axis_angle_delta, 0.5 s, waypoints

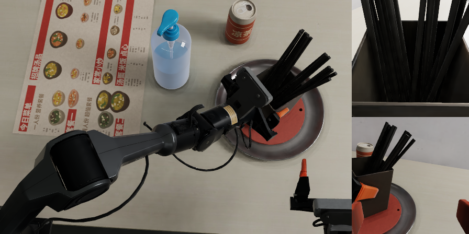R 182 -303 195, 99 2 -15, 5 -98 18, 100. L 352 -201 102, 57 -70 -43, -78 -63 0, 85. Camera -11 -29 941, 33 3 -94, 9 -100 0

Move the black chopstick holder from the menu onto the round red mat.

left position: -0.3 -0.2 -0.4; rotation: -0.33 -0.49 -0.81 0.6; gripper: 6.9
